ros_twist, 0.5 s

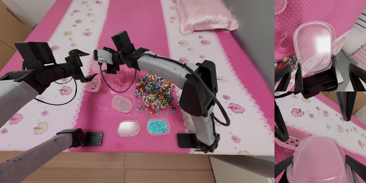R 388 211 176, 16 88 -44, 86 9 49, 83. L 357 261 198, 72 -42 -55, 68 23 70, 97. Camera 54 14 552, 40 1 -92, 1 -100 0

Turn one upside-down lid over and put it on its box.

right_twist: {linear: {x: 0.001, y: 0.000, z: -0.001}, angular: {x: 0.24, y: 1.48, z: -0.72}}
right_gripper: {position: 0.079}
left_twist: {linear: {x: -0.001, y: 0.000, z: 0.001}, angular: {x: 0.00, y: 0.00, z: 0.00}}
left_gripper: {position: 0.098}
